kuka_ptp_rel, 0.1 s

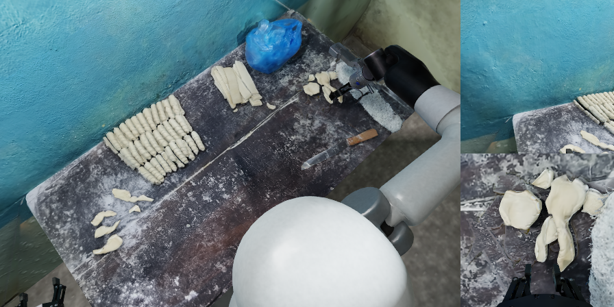R joints 24 100 -49 -75 87 50 19, 327 -650 64, 27 -5 -96, -18 -98 0, 30. L joints 14 25 -53 -121 -17 47 -57, 395 432 249, 93 -25 -28, -26 -97 0, 69. Camera 133 59 1021, 27 -24 -93, -66 -75 0

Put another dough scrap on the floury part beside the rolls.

R: PTP_REL {A1 -0.01, A2 -0.01, A3 -0.03, A4 -0.07, A5 0.06, A6 0.02, A7 -0.09}
R: GRIP(28.8)
